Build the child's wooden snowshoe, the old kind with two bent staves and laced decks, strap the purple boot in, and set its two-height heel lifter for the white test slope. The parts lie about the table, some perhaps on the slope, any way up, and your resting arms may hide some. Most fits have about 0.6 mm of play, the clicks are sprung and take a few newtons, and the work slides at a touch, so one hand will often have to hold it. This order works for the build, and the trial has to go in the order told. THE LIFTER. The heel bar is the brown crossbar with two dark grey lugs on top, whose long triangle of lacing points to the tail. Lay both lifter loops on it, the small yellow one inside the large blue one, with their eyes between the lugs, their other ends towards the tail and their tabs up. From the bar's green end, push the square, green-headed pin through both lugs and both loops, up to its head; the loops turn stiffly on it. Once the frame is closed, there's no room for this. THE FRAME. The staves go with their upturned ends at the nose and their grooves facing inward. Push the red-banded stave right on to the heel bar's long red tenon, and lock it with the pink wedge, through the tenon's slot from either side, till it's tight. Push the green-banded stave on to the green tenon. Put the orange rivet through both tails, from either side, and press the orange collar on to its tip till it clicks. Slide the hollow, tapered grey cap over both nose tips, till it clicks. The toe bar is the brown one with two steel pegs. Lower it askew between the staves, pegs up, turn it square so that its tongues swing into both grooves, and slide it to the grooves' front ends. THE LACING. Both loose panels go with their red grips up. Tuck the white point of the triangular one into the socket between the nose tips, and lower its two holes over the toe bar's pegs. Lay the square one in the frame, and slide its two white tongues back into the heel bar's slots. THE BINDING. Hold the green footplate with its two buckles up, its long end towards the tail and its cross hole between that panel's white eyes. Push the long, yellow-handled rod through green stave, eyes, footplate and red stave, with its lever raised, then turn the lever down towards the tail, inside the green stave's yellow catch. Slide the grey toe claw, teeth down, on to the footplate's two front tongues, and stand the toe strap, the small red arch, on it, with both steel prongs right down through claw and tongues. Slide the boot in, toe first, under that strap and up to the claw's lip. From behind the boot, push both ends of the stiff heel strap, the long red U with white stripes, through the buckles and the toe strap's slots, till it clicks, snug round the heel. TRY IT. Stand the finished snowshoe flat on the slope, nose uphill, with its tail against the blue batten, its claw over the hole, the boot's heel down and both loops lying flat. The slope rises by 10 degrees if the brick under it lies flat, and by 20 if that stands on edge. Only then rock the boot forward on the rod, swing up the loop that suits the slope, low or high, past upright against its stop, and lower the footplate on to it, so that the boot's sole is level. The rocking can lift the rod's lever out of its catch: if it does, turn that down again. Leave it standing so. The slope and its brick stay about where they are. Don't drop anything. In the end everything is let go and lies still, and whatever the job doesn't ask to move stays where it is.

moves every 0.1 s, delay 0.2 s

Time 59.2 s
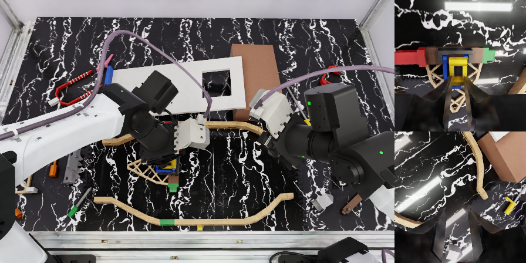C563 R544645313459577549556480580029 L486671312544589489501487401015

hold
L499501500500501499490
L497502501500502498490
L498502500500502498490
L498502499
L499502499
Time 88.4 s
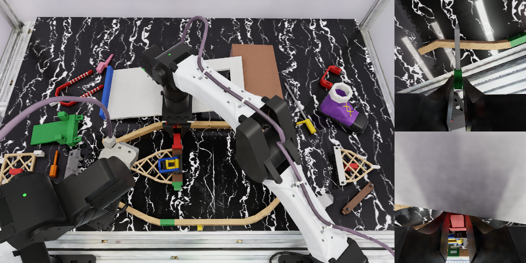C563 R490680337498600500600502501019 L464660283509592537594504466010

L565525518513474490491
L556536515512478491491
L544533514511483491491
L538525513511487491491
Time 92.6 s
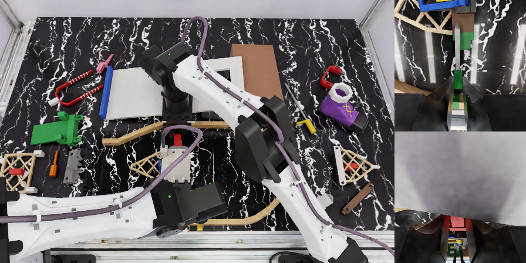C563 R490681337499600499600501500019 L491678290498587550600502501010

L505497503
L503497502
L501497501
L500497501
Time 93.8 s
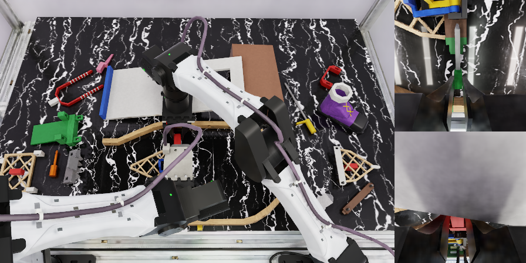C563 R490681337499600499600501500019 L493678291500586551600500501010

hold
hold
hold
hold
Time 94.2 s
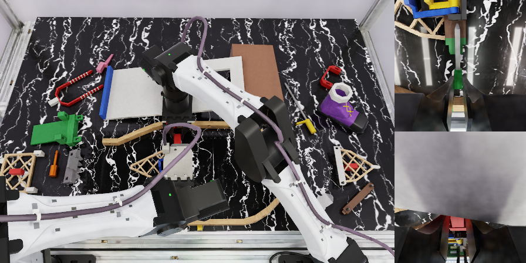C563 R490681337499600499600501500019 L493677291501586551600499501010

hold
R499501500 L498502500
L497503501499499502491
L497503501
L497503501
L497503501
L497503501
L498503501
L499503500
L500502500
L500502499
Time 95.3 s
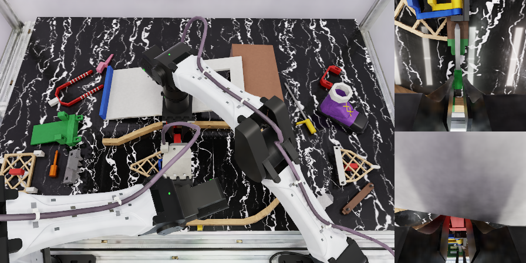C563 R490681337499600499600501500019 L492677291499586551600500501010

hold
hold
hold
hold
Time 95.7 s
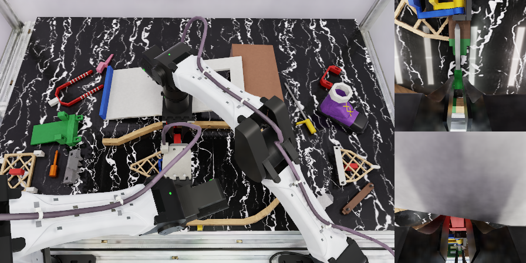C563 R490681337499600499600501500019 L492678291499586551600501501010

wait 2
L501500502
L501499503
L501499506
L500499507
L500499506
L501500503
hold
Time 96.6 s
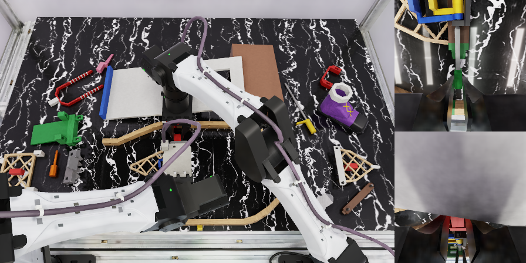C563 R490681337499600499600501500019 L492678293498586551600500502010

hold
hold
R500502494497499500508 L501497509502499498508
R501502488495499499500 L502495518505498497500
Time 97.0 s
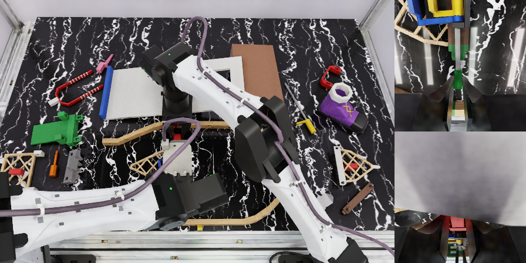C563 R490681337499600499600501500019 L492678293498586551600501502010

R501502489495499499500 L502495522505498497500
R502502489495499498500 L503495523505499498500
R502502489495499498500 L503495521505500498500
R503502489496499498500 L504496520504500499500
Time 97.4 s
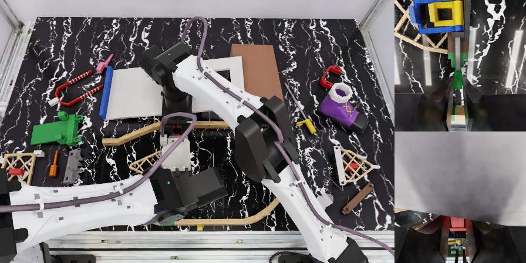C563 R490681337498600499600502500019 L492677297498585552600499504010

R503502489496499498500 L504496520504501499500
R503502489496499498500 L504496522504500498500
R503502489496499498500 L504495526504500497500
R503502489496499498500 L505495530506499497500
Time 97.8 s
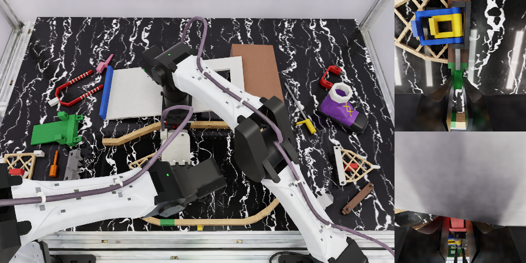C563 R490681337498600499600502500019 L491677299498586551600501502010

R503502489496499498500 L505495533507498497500
R503502488495499498500 L506495536508498497500
R503502485494499497500 L507493536510497496500
R503502482493498497500 L508491536512496495500
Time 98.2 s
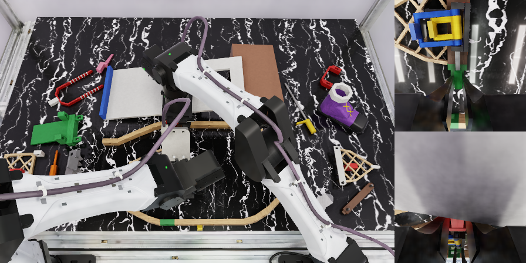C563 R490681338498600500600502500019 L491678301498588547600502501011

R503502480493498497500 L509490532512496495500
R503502480493498497500 L508491522510498496500
R504502484494498497500 L508493513507499497500
R503502487495498497500 L507494510506500497500
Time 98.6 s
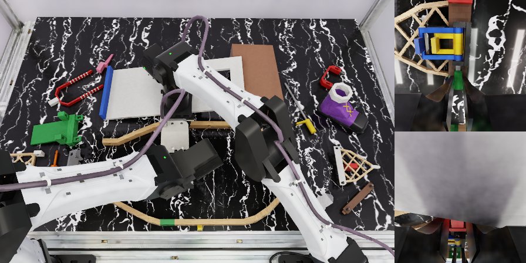C563 R490681338497600500600503500019 L491678306498587550600501503010

R503501489496499498500 L507496507505500497500
R503501492497499498500 L506497504504500498500
R503501494498499498500 L506498502503501498500
R503500496499499498500 L505500500501501498500
R503500496 L505499500
R503500496 L505499500
R503500496 L505499500
R503500496 L505499500
R503500496 L505499501
R503500495 L505499501
R502500496 L504499501
R502500496 L504499501
R502500496 L504499501
R502500496 L504499501
R502500497 L503500501
R502500497 L503500501
R502500497 L502500501
R501500497
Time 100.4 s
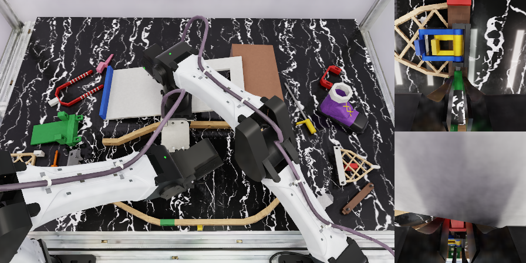C563 R490681338497600500600503501019 L491678306498586550600500503010

R501500497
R500500497
R500500497
R501501488495500499500 L501496509504500499500
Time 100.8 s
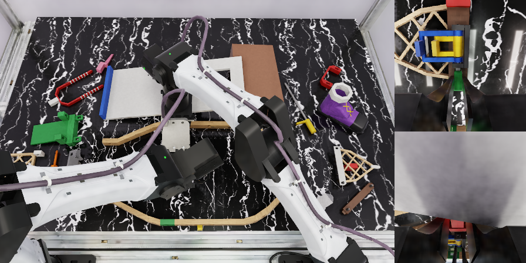C563 R490681338498600500600502501019 L491678307499586551600500502010

R502502481493499498500 L503493517506499498500
R502502478492499497500 L503491520507499498500
R502502480492499497500 L503491519507498498500
R501502482493499498500 L502492519506498498500
R501502481492499498500 L503492520505497498500
R501502480492499498500 L503491520503496498500
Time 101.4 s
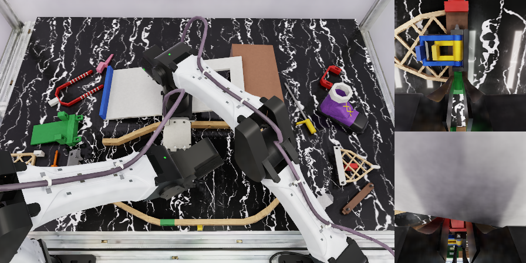C563 R490681338499600500600501501020 L492677307500586551600500501010

R501502480492499498500 L503491520504497498500
R501502480492499498500 L503491520505497498500
R501501484494500498500 L502493516504498499500
R501501488495500499500 L502495512503499499500
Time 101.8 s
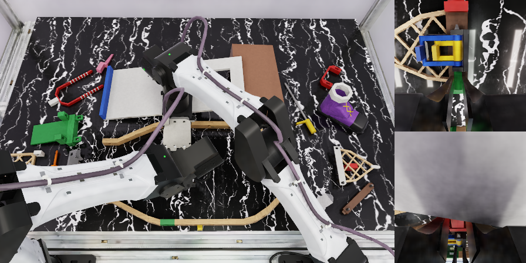C563 R490681338499600500600501501019 L492677307500586551600499500010

R501501491496500499500 L501496510502499499500
R500501493497500500500 L501497507501499500500
R500500496498501500500 L500499505499500500500
R500500499499501500500 L500500502
R500500501500501501500 L500501500498501501500
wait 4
R499500497 L500501497
R499500494 L500501494
R499501491 L500501491499500500500
R499501489 L500501489
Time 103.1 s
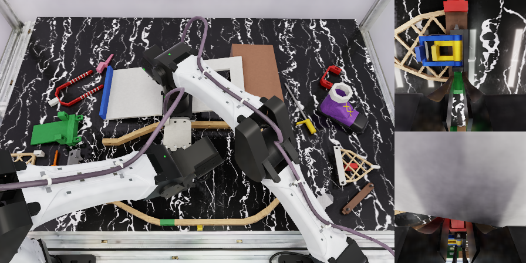C563 R490681338498600500600502501019 L492677307500586551600500500010

R499501486 L499501487
R499501483498499499500 L499501485500499500500
R499501484497499499500 L498501486
R498501486 L497501488
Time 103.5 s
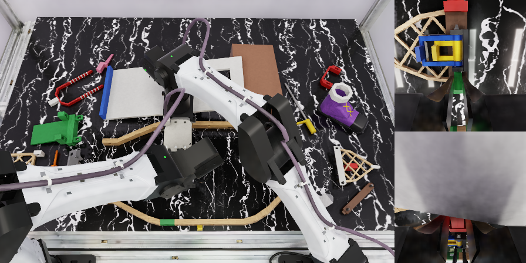C563 R491681337498600502600502500020 L492678306501586551600500499010

R497501488 L496501490
R497501489 L496501490
R497501489 L496501490
R497501489 L496500491
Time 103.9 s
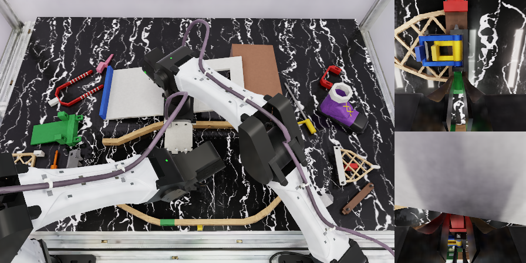C563 R491681336498600502600502501020 L493678306500586551600500500010

R497501490 L496500492
R497500492 L496500495
R497500493 L496500497
R497500494 L496500498
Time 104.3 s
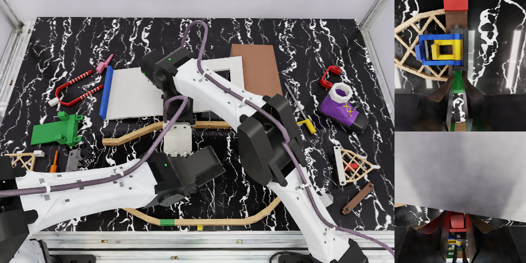C563 R491681335499600501600501502020 L493678304501586552600499500010

R497500495 L496501498
R497500495 L497501498
R497500495 L497501499
R497500495 L497501500
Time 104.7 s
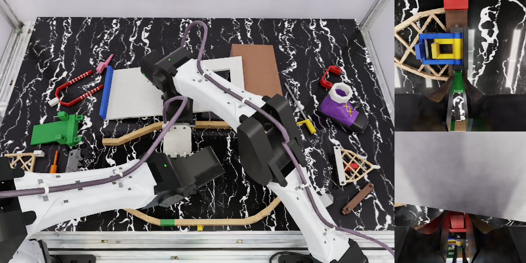C563 R491681335499600500600501501019 L493678303501586551600499500010

R497500496 L497501500
R497500496 L497501500
R497500496 L497501500
R498500496 L498501500
R498500496 L498501500
R498500496 L498501500
R498500496
R498500496499500501514 L499501500500500501517
R498500497499500501513 L499500501500500501517
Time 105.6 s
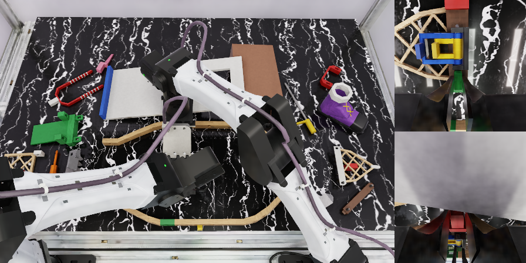C563 R491681334499600500600501501019 L492678303501586551600499500010

R497498499500500501510 L500500501501500500513
R500500500500500500500 L500500500500500500500
R500500500
R502500502
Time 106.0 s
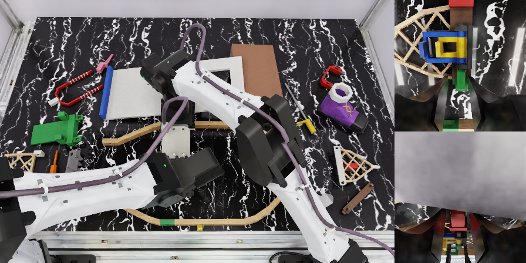C563 R490682331499600497600501501032 L491678303499587550600501500027

R503500504
R503500504
R503489504501500500491 L500491495
R503478503501500500491 L500483490
R504463503501494501493 L497470482500503502500
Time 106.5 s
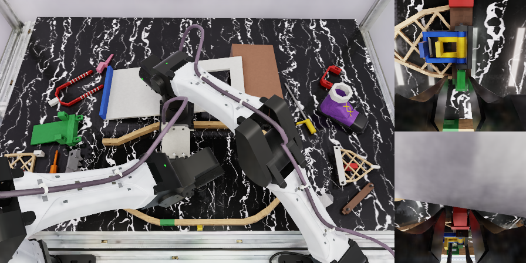C563 R490682331499600496600501501030 L491678303499587550600501500027

R503450506502488504500 L498458477500507502500
R504450506503475509500 L489454477500518507500
R508460501502463511500 L479457478499528513500
R513470496502454512500 L471466481497537519500
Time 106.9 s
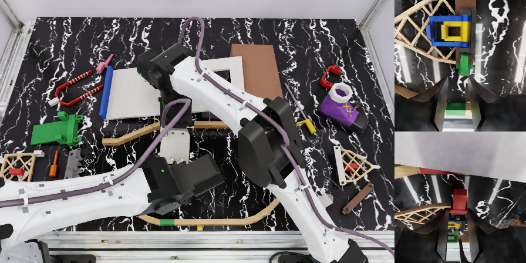C563 R489672330497600494600504509023 L489670296499587549600505494027

R512466498505449516500 L471473482496542523500
R508461502508447520500 L477480486496545524500
R502459509512446524500 L483484488496547523500
R495466516514446526500 L490486493496548522500
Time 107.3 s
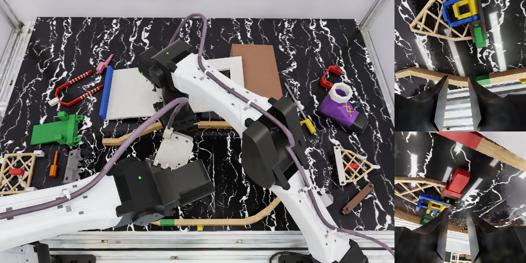C563 R494670323493598484587514548023 L480661290499589546589522460027

R490474520514446525500 L495487496496549521500
R480485528515447525500 L499488498496549520500
R472492535516447526500 L503489500496549519500
R463498542518447527500 L506491501496549518500
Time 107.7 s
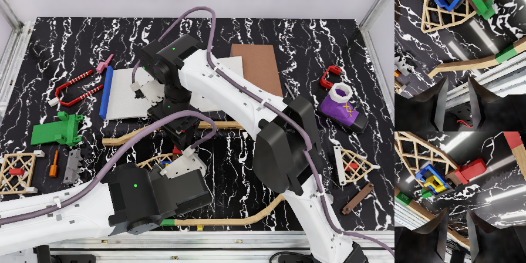C563 R493665323482597481551526582023 L475660287497591541557536426027

R459506545519447527500 L508492502496550517500
R460511543519449525500 L509494502496550517500
R461509541519450525500 L509495502496550517500
R466503536518456523500 L509496503496551517500
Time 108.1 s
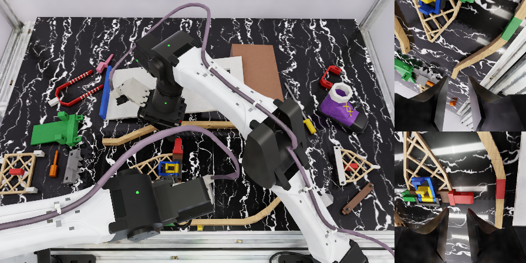C563 R484669332469593480502521598023 L474658287498592538512538408027

R472498529516462520500 L509498503496551517500
R485493517511474514500 L510500503495551516500
R491488514508484510500 L510503503495551517500
R493485514506491508500 L512506504495552516500
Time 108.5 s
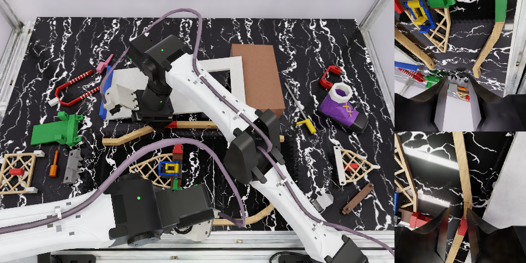C563 R476674339461590478465508593023 L476658288499594535464532412027

R494485514505495507500 L515508505495552516500
R495487512504497505500 L521512508495552515500
R497493509502499503500 L527516512495552514500
R500498507 L534524517495551514500
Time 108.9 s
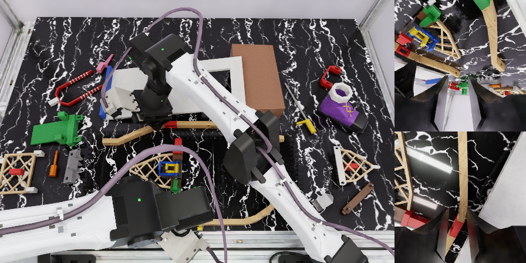C563 R473671340458588479456500590023 L477659290498595531424519438027

R501499506 L539530520495550513500
R501500506 L537528520496543510500
R501500505 L536522518496537506500
R500500504 L529510512498526502500
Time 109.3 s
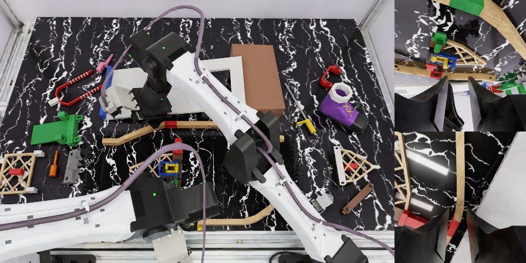C563 R473671340457588479455499590023 L484665294496596527404504472027

R499500502 L523503508499516499500
L518498506499509497500
L514498505499505497500
L512498504499503497500
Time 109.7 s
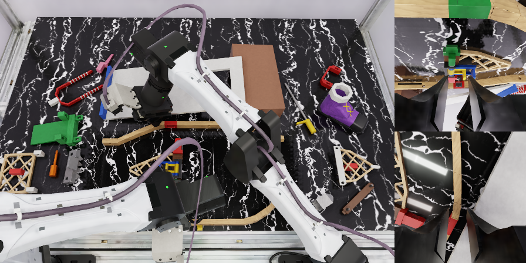C563 R473671341456588480456498590023 L489670296496597525400497497027

L511499504500502497500
L509499504
L506500502
L502501501
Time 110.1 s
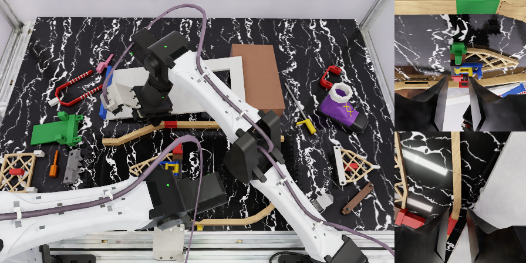C563 R473671341456588480457498590023 L491669297499597525400499500027

hold
hold
hold
hold
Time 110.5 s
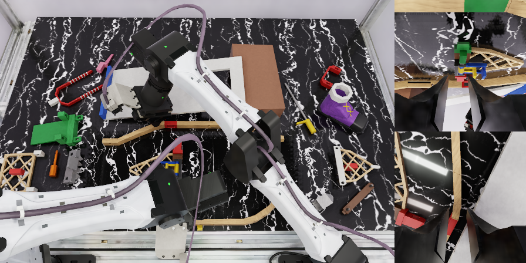C563 R473671341456588480457499590023 L492669297500597525400500500027

R495497497500499502500 L496509500500501501500
R489494494499499503500 L492517501500503501500
R485500493499499504500 L492524502500503501500
R484506493499499504500 L491528502499502502500
R485507492499498503500 L496520502
R486510491 L499515501
R488509491 L497512500
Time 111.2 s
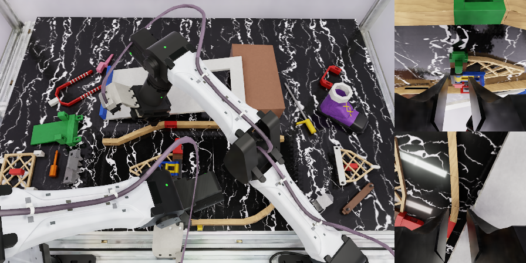C563 R471672341454587480457498590023 L491675299500597525400500501027

R489507493 L496511499
R491506493 L494512499
R495507489 L493510498
R497507487497499499500 L493508497
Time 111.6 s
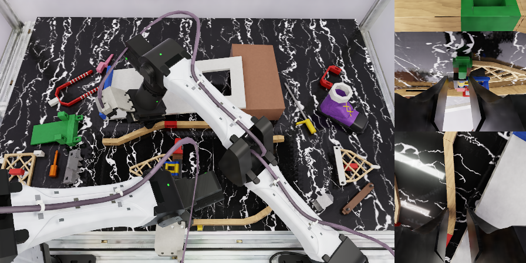C563 R468675342452586482457495590023 L492677299502597525400501502027

R495508487497499499500 L493507497
R495508487497499499500 L493506497
R495508487497499499500 L493506497
R495508487497498499500 L493506497
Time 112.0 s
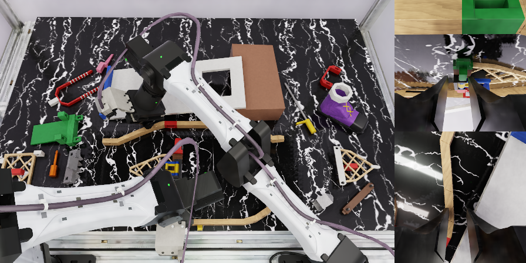C563 R468675342452586482458495590023 L492678299502597525400501502027

R495508487497498499500 L495504498
R495508487497498499500 L498502499
R495508487497498499500
R496507487497498499500
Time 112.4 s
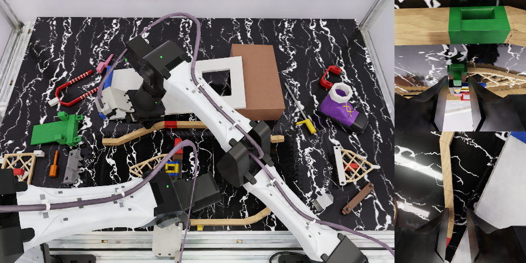C563 R468675342452586482458495591023 L490679299500597525400499502027

R496507488497498499500
R496507488497498499500
R496507488497498499477 L500499500500500500473
R496507488497498499477 L500499500500500500473
R495506491498498499487 L500499500500500500484
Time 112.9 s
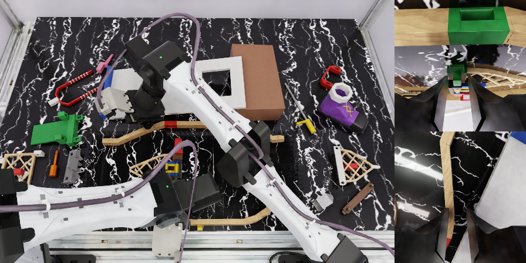C563 R468675341452586481458497591014 L490679299500597525400499502016

R496506495 L500499500501500500491
R497507495 L500499500501500500491
R497507495 L500499500501500500491
R497507495
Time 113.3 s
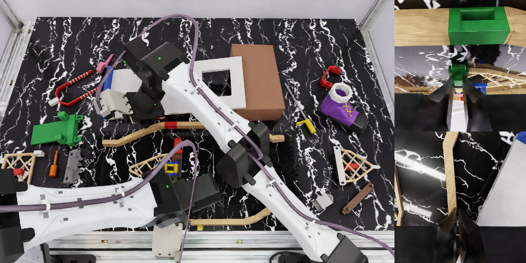C563 R467675340452586480457497590000 L490679299500597525400499502010

R498506496
R499506496
R500507497
R501506497
R502507498
